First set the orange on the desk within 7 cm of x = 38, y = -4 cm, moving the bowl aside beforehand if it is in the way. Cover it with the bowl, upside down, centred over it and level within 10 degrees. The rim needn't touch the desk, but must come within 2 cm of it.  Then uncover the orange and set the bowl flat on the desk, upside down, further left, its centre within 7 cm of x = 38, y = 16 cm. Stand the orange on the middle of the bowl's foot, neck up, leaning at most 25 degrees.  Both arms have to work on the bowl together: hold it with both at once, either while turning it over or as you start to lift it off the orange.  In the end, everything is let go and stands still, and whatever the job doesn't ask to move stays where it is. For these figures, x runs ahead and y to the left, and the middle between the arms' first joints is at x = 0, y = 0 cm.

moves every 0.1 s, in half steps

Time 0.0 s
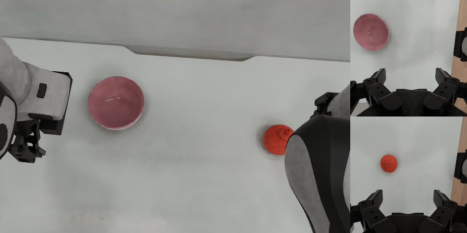C570 R563663292499600502495502400085e558580172 L439663299499600500492500400085e432580181

R502514506 L500506504500496500460
R503526514 L501510510498490498460
R508552526500498500500 L501520518498480498460
R511578539498496500500 L502530528496472496475
R513594543 L502538532494468496490
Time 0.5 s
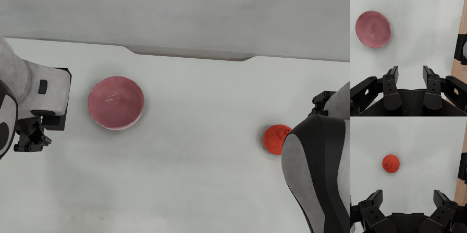C570 R563667295499600503495503400085e558578176 L439664301499600501500501400043e432579182

R515604547496494498500 L502544536494466494500
R519606549496494498500 L505546540492464495500
R521606549496492498500 L507544542491464493500
R520582537496494498500 L506534534494472494500
R520582537496494498500 L508534536494472494500
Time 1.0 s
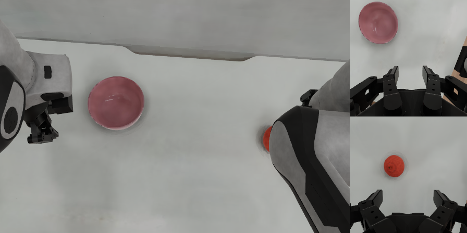C570 R564683302498600501497501400085e559573192 L439670306501600498519498402042e434576191

R523582539498494498500 L508534536494468494500
R523590547500492498500 L508538538494464494500
R521574539498494498500 L506532532494472494500
R521580539498494498500 L506534534494472494500
R521584543498494496500 L506536536493470492500
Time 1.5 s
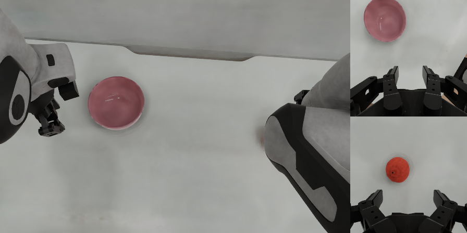C570 R566696308499600501499501400085e560572206 L439675310503600497535496406042e435573198

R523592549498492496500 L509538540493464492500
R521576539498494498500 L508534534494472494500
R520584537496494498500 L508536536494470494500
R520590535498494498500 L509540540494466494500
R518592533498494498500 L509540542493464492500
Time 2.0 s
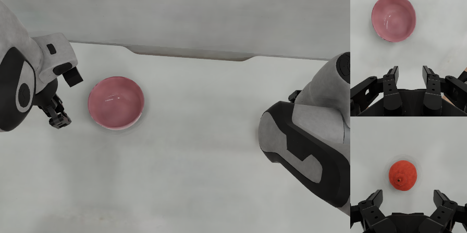C570 R568709313499600501501501400085e561573222 L439680315506600496552493415042e435572206

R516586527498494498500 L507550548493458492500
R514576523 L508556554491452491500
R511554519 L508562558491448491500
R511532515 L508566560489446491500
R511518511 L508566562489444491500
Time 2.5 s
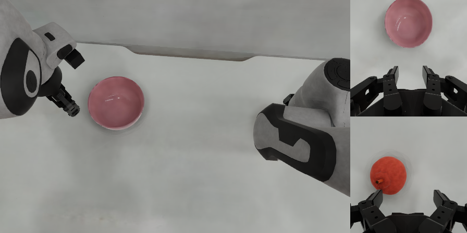C570 R568719315500600499503499400085e561575233 L439687322511599496572489431042e435571217

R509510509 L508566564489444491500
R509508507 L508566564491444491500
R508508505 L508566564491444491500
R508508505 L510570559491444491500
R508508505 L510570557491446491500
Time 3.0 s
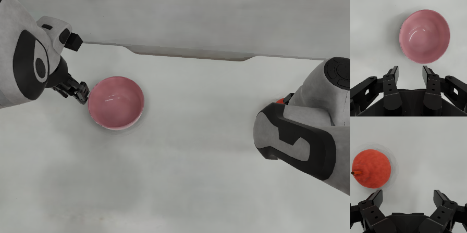C570 R568719316500600499503499400085e561575233 L440698332517599496591483463042e435573233

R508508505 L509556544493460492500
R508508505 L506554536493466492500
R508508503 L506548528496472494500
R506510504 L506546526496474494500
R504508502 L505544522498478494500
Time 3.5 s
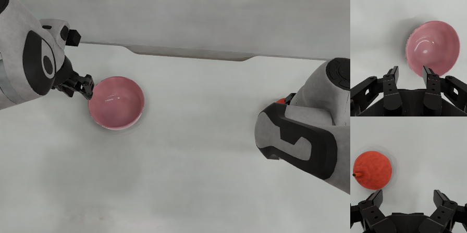C570 R569719316500600500504500400085e562575234 L440706336519598497596481480042e434575242

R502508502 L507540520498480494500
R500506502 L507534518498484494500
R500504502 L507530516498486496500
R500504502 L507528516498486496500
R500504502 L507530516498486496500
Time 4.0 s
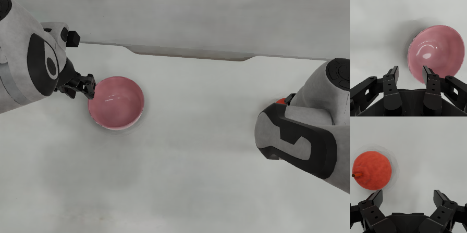C570 R570719316500600500504500400085e562576234 L440710338520598498597480488042e434577246

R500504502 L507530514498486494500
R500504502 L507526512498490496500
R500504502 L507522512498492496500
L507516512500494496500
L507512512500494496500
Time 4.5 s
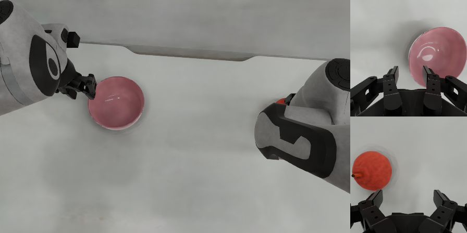C570 R570720316500600500504500400085e562576234 L440712338521598498597479491042e434578248

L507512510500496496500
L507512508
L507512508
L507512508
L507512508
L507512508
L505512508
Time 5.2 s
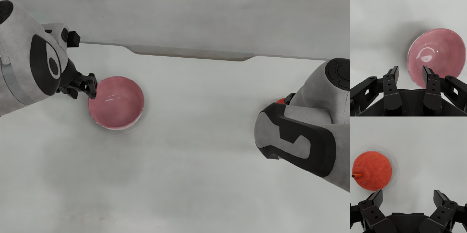C570 R570720316500600500504500400085e562576235 L441713339522598498597478492042e434578248

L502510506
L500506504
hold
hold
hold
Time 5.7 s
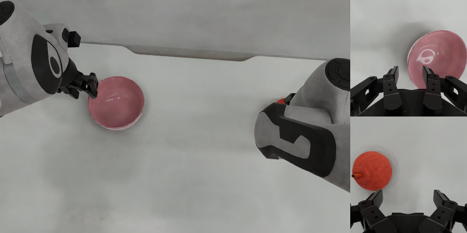C570 R570720316500600500504500400085e562576235 L441714340522597498597477493042e433579250

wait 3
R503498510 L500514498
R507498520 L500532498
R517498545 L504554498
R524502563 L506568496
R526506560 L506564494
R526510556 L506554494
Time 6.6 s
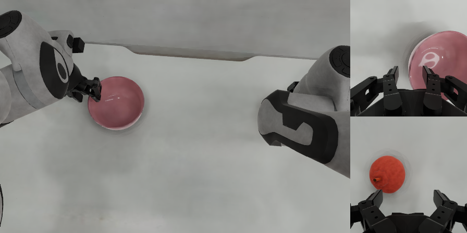C570 R572718325500600502504502400085e562577238 L442722340523597498597477494042e433581255

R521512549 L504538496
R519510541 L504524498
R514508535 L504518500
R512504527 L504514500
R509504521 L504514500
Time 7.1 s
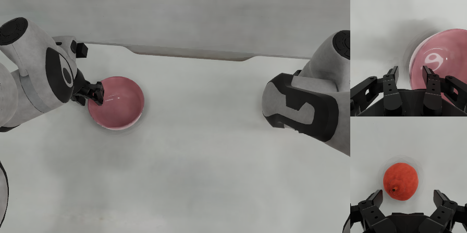C570 R575720332501600502504502400085e563580244 L443726339523597498597477494042e433583258

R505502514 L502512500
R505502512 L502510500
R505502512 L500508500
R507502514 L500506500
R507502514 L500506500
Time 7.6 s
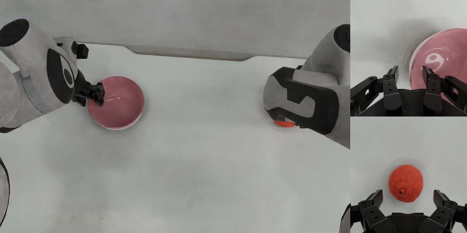C570 R576719335501600502504502400085e563581246 L443727339523597498597477493042e433583259

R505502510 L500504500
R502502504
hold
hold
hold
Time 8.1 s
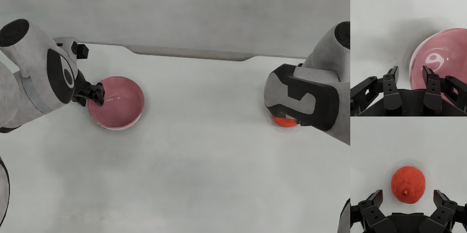C570 R577720336501600502504502400085e563581247 L443727339523597498597477493042e433583259

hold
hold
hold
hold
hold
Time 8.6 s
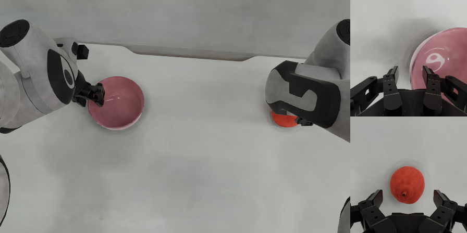C570 R577720336500600500504500400085e564582248 L443727339523597498597477493042e433583259

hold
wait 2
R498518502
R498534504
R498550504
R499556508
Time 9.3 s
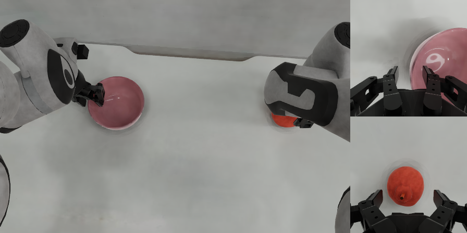C570 R577724335500600498504498400085e564583250 L443727339523597498597477493042e433583259

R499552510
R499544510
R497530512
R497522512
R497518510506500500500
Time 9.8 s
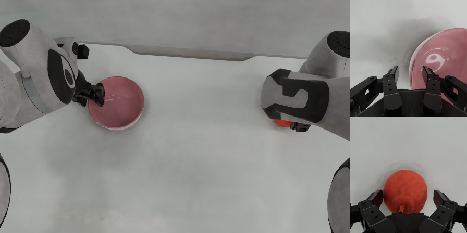C570 R577731335500600497504497400085e564587255 L443727339523597498597477493042e433583259

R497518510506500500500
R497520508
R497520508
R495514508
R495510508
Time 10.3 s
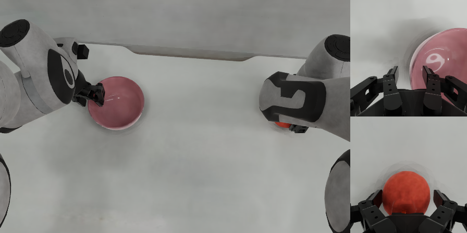C570 R577734335500600497503497400085e564588257 L443727339523597498597477493042e433583259

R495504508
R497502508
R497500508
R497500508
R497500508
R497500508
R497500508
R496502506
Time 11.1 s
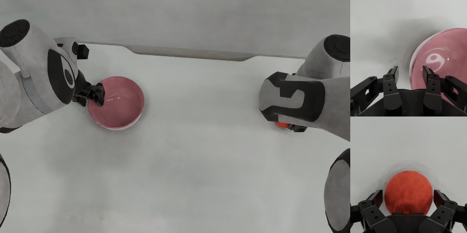C570 R577734336500600499504499400085e564588258 L443727339523597498597477493042e433583259

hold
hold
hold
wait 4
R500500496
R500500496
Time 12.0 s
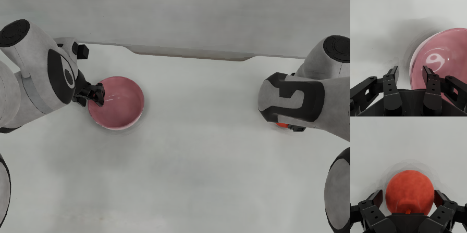C570 R577734337500600500504500400085e565588258 L443727339523597498597477493042e433583259

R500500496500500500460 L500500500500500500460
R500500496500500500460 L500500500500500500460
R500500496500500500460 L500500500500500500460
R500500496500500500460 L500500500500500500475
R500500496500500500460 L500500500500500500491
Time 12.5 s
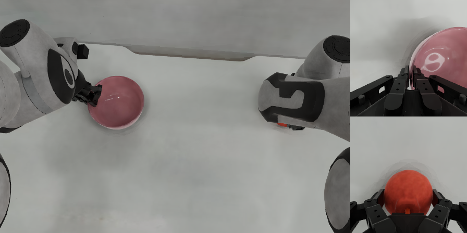C570 R577734337500600500504500400074e565588258 L443727339523597498597477493006e433583259

R500500496500500500460 L500500500500500500494
R500500496 L500500500500500500494
R500498496 L500500500500500500494
R500498496
R500498496
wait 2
R496486496 L500488500
R494474494 L498478500
R479452487500494500490 L500454494500500494494
R465432482500488500490 L503432486499500486494
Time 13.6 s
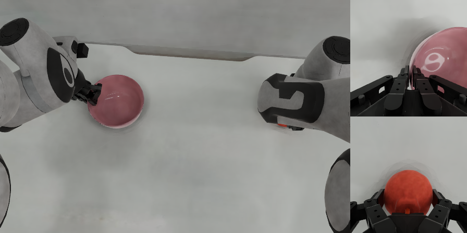C570 R576733336500600501505501400074e564588257 L443726340523597498597476493006e433583258

R446432469498474500490 L514420469496500472494
R433438460498462498490 L521414455497500460494
R425454451498452498490 L522418444497500454494
R422468449498446496490 L524426436497502450494
R424478449498444494490 L527432430497502450494
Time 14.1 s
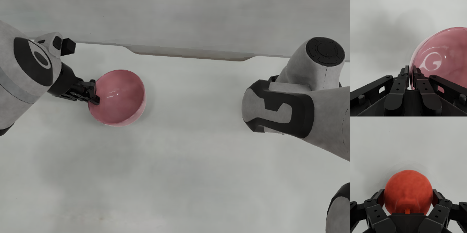C570 R562727331498600500529501404074e561583250 L448714335548588496587452495006e431579251

R429480453500442494490 L531434428497502448494
R429480455500442494490 L533434428497502448494
R431480458502442496490 L533434430497500448494
R431478460504442496490 L531434430497500448494
R431478460504442496490 L529434430499500448494
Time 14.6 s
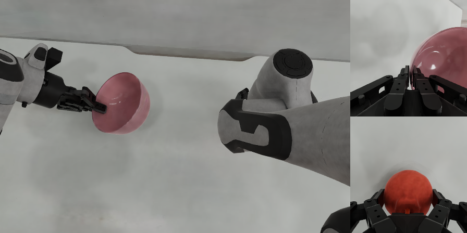C570 R547727323497600498560500420074e558581246 L455705325575566494566425496006e428578247

R431478460504442494490 L529434430499500448494
R431478460504440494490 L529434430497500448494
R431480462506440494490 L531434430497498448494
R431480462506442496490 L532436432497498448494
R431480462506442496490 L530440434497498448494
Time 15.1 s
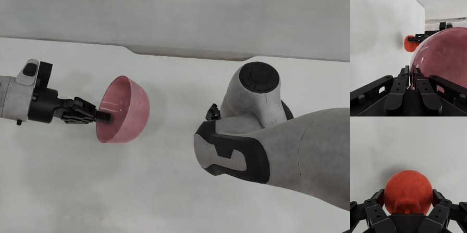C570 R532727316498600498585501447074e555579243 L461694316592538493538407497006e425578247

R431480462504442496490 L528444436495500450494
R432480464504442494490 L523456446495500460494
R434480464506442494490 L515470459496500468494
R456482477506458494490 L508482471497500480494
R463488478506462496490 L505488478497500486494
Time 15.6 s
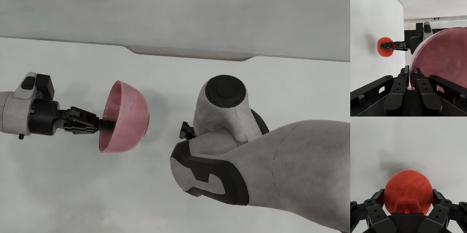C570 R518727309498600498597502476074e551578240 L465688310598519493519402498006e423578247

R469494482506464496490 L501492482497500490494
R477496487504470496490 L499492484497500492494
R486506493504478496490 L499492484498500494494
R492514499504486496490 L499494484496498494494
R496522502504490496490 L499494484496498494494
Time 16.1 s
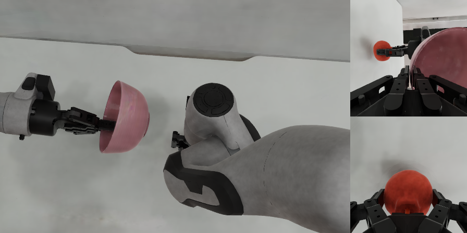C570 R514727306498600499599501489074e550578240 L465688310598519493518402497006e423579248

R496526504502492496490 L499494484496500494494
R496530504502494496490 L499494484496500494494
R497524508 L499494484496500494494
R499524510 L499494484496500494494
R499522512 L499494484496500494494
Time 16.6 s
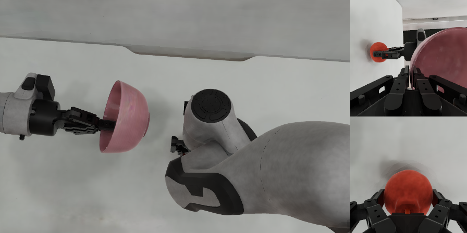C570 R514731305499600499600501494074e550580243 L465688310598518493518402497006e423579248

R499524514 L499494484496500494494
R499520514 L497494484498500494494
R499516514 L499498488
R497510514 L499500492
R497506516 L502500496
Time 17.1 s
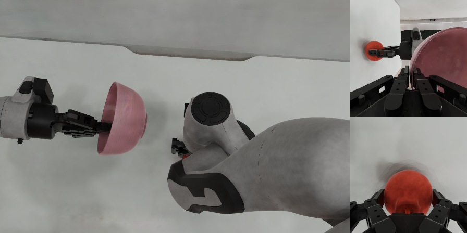C570 R514733305499600499600501494074e550581245 L465687308599516494516401499006e423579247

R497504514 L504500496
R497502514 L504500496
R497502514 L504500496
R497502514 L504500496
R497504514 L504500496
R497504512 L502500496
R499504512
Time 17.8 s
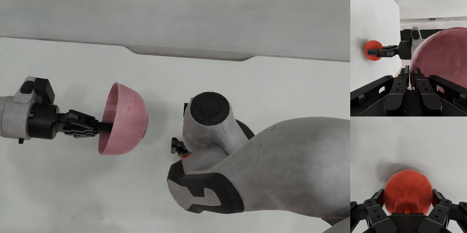C570 R514733305499600499600501494074e549581245 L465687308599515493515401499006e423579248

R497504512
R499504512
R497504512
R497504512
R497504512502500498514
R497502512502500498511
R499502512502500498511
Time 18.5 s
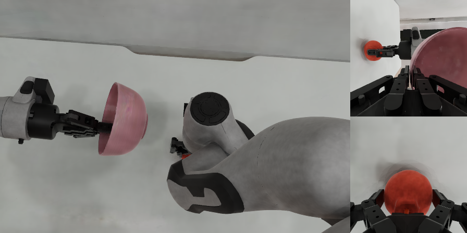C570 R514733305499600499600501494082e549581245 L465687308599515493515401499006e423579247

R499502512502500498506
R499504512
R499504512
R499504512
R499504512
R499504512
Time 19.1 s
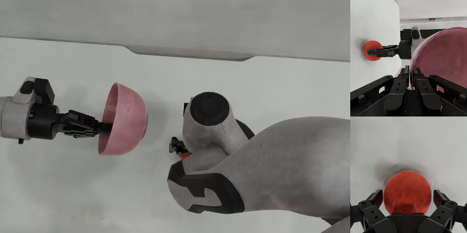C570 R514733305500600500600500494085e549581245 L465687308599515493515401499006e423579247

R499504510
R497502508
R498488504
R498474502
R498442500500502502500
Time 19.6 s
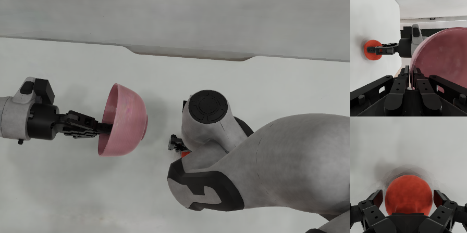C570 R513733307500600501600501493085e549581245 L465687307599515493515401499006e423579247

R500410496498502504500
R497396492499500516500
R497390488502498526500
R499404482502496538500
R500424474503496544500
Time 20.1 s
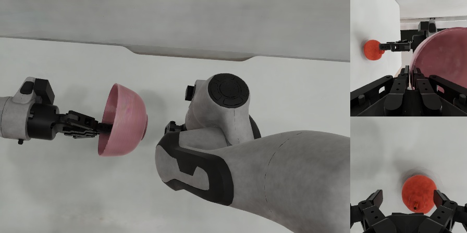C570 R509720310483598501598517491085e551577236 L465687307599515493515401499006e423579247

R498438470503496548500
R492446470505496550500
R484446473506496554500
R480444475506494556500
R478440477506494558500
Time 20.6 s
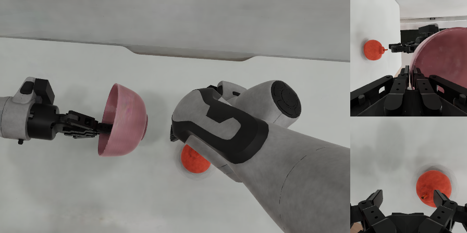C570 R507714308455589503589545492085e552575229 L465687307599515493515401499006e423579247

R477436483508496560500
R473432486510498559500
R471432488510498561500
R469430490512498561500
R469430490512500563500
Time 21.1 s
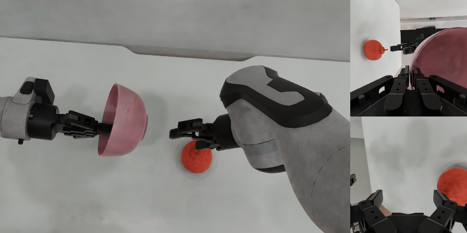C570 R503705307425566503565575493085e555574229 L465687307599515493515401499006e423579247

R469432492512500563500
R469436492512500563500
R468442496512502563486
R468446500512502565486
R468446504512504565488
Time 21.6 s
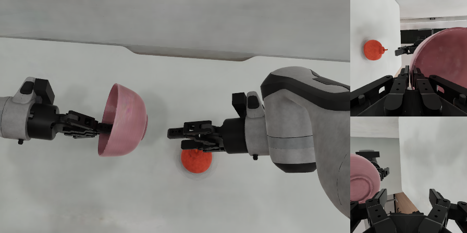C570 R499696305406535504535594495071e559576234 L465687307599515493515401499006e423579247

R470446508512504567500
R471442514512506567500
R471440520514506567500
R471440522514508567500
R473438524514508567500
